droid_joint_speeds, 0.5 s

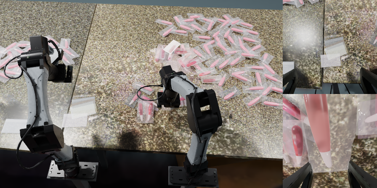R joints 20 100 69 -52 -4 15, 310 -137 66, 8 11 -99, 9 -99 -10, 55. L joints 14 78 98 -84 5 11, 278 312 305, 46 1 -89, 2 -100 0, 98. Camera -357 -56 1102, 58 3 -81, 5 -100 0

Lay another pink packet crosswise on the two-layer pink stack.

[0.00, 0.01, -0.01, 0.00, 0.00, 0.00, 0.50, 0.00, 0.00, 0.00, 0.00, 0.00, 0.00, 0.00]
